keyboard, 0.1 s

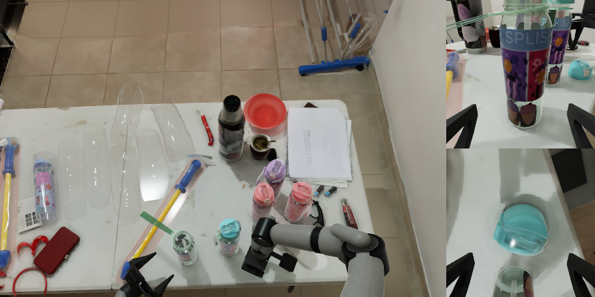R 99 1277 309, 0 100 -1, -42 -1 -91, 87. L -202 1256 278, 75 6 66, 66 0 -75, 87. Camera 1354, -1 88 48, 100 1 0

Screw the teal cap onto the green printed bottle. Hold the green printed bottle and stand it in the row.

R> f4 s1 L> d8 w6
